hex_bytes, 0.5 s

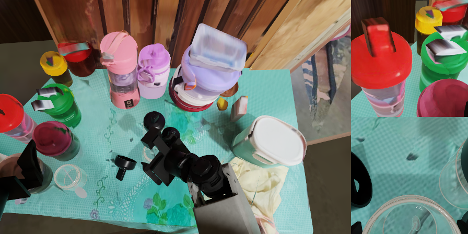R 34 589 125, -50 78 37, 60 1 80, 73. L -256 455 95, -14 40 91, 99 0 16, 89. Camera 646, 15 92 37, 99 -16 0

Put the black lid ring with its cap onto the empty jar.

7E480764F8088107FA2CE800800800800800800023
